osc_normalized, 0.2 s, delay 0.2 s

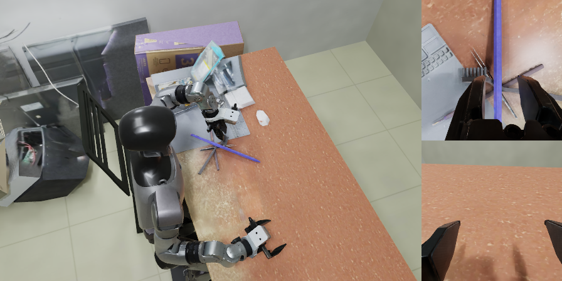R 307 -206 110, 93 26 -28, 26 -97 -4, 81. L 247 195 104, 30 -30 -91, -55 -83 9, 29. Camera 13 -546 1262, 13 53 -84, 97 -24 0

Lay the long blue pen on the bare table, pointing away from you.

[0.000, 0.000, 0.000, 0.000, 0.000, 0.000, -1.00, 0.025, -0.031, -0.014, 0.022, 0.005, -0.010, 0.31]
